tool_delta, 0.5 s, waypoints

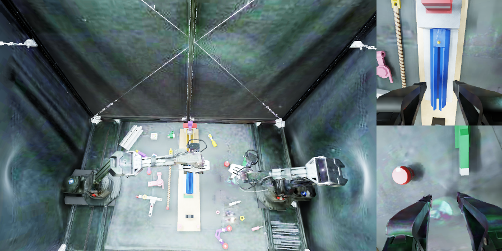R 304 1154 288, -1 94 34, 91 15 -39, 32. L 40 1091 275, -9 100 2, 100 9 2, 40. Camera 1216, 2 89 45, 100 -2 0

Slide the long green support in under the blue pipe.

R512530507487554491499 L500500500500500500501
